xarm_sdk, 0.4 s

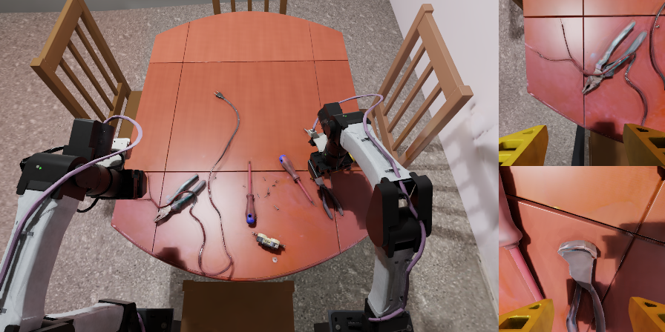R 415 -225 71, 2 2 -100, 33 -94 -1, 50. L 283 284 254, 35 2 -94, 2 -100 -1, 52. Camera -8 -20 876, 48 3 -88, 1 -100 -3
right.set_servo_cartesian([415.1, -224.7, 70.6, -179.2, -1.6, 19.2])
right.set_gripper_position(452)
left.set_servo_cartesian([282.9, 284.4, 253.7, -179.1, -20.6, 1.1])
left.set_gripper_position(471)

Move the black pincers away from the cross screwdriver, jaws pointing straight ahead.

right.set_servo_cartesian([410.2, -225.5, 69.6, -179.8, 0.5, 19.3])
right.set_gripper_position(453)
left.set_servo_cartesian([282.6, 280.8, 264.2, -180.1, -23.5, -0.3])
left.set_gripper_position(479)
